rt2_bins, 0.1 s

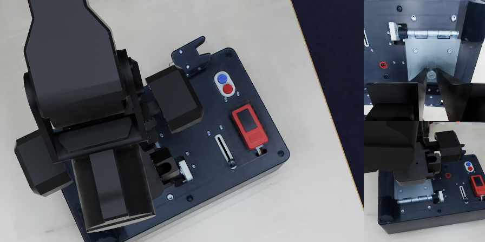R 267 -8 101, 0 1 -100, 18 -98 -1, 12. Camera 405 27 764, -21 6 -98, 28 96 0

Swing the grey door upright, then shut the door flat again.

0 129 128 131 128 128 128 233
